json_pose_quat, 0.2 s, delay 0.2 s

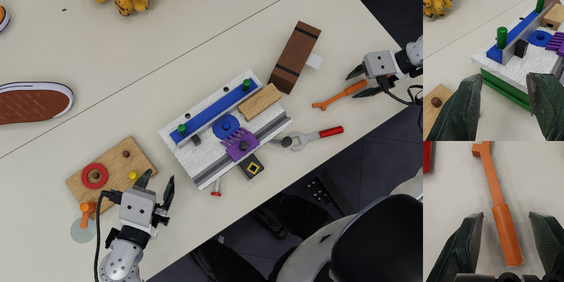R 226 -330 23, 24 57 -79, 92 -39 0, 42. L 294 142 137, 55 -76 -33, -81 -58 0, 38. Camera 164 128 771, 20 -15 -97, -59 -81 1
{"right": {"position": [0.226, -0.330, 0.023], "rotation": [0.179, -0.788, -0.522, -0.273], "gripper": 0.042}, "left": {"position": [0.294, 0.142, 0.137], "rotation": [0.264, 0.728, -0.371, 0.513], "gripper": 0.038}}

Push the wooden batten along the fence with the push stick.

{"right": {"position": [0.223, -0.331, 0.014], "rotation": [0.185, -0.782, -0.531, -0.268], "gripper": 0.041}}
